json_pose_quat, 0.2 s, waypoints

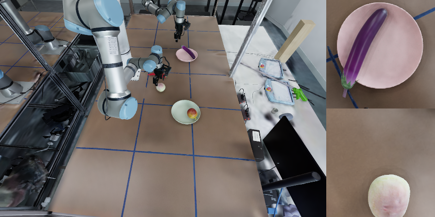R 319 -231 87, 0 0 -100, -36 -93 0, 87. L 474 288 168, 0 0 -100, -46 -89 0, 56. Camera 413 -1133 994, -4 57 -82, 100 6 0
{"right": {"position": [0.319, -0.231, 0.087], "rotation": [0.001, 0.983, -0.182, -0.002], "gripper": 0.087}, "left": {"position": [0.474, 0.288, 0.168], "rotation": [0.001, 0.972, -0.234, -0.001], "gripper": 0.056}}

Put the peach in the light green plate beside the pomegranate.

{"right": {"position": [0.317, -0.228, 0.082], "rotation": [0.001, 0.983, -0.183, -0.002], "gripper": 0.088}, "left": {"position": [0.468, 0.290, 0.170], "rotation": [0.000, 0.973, -0.233, -0.001]}}
